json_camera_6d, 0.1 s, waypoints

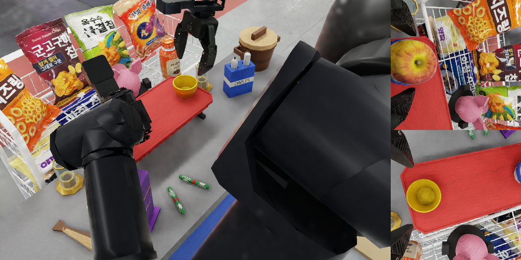R -20 -160 971, -22 78 58, -56 -59 58, 94. L -218 -6 840, -41 8 91, 82 -40 40, 90. Camera 726, 0 -70 -71
{"right": {"position": [-0.020, -0.160, 0.971], "rotation": [-0.800, 0.201, -0.565, -0.560, -0.589, 0.582], "gripper": 0.094}, "left": {"position": [-0.218, -0.006, 0.840], "rotation": [-0.399, -0.911, -0.101, 0.821, -0.404, 0.403], "gripper": 0.090}}

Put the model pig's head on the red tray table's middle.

{"right": {"position": [-0.020, -0.160, 0.971], "rotation": [-0.800, 0.203, -0.564, -0.560, -0.589, 0.583], "gripper": 0.094}, "left": {"position": [-0.218, -0.006, 0.838], "rotation": [-0.405, -0.910, -0.094, 0.822, -0.407, 0.400], "gripper": 0.093}}
